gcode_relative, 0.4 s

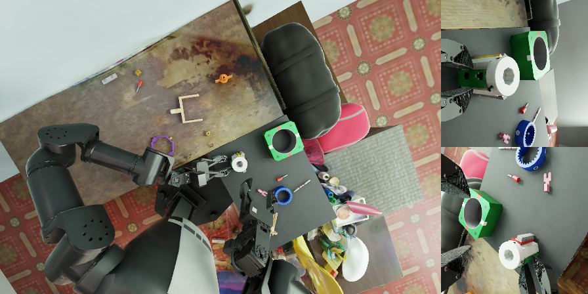R 360 -63 200, 50 8 -86, -14 99 1, 72. L 325 39 39, 65 -58 -49, -67 -75 0, 28. Camera 416 173 819, -8 -7 -99, 66 -75 0

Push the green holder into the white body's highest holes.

T1 G91 G1 X0.1 Y-0.1 Z-0.3 A0.0 B0.0 C0.0 S71.9
T2 G91 G1 X-0.2 Y-0.6 Z-0.2 A0.2 B0.2 C0.0 S43.0
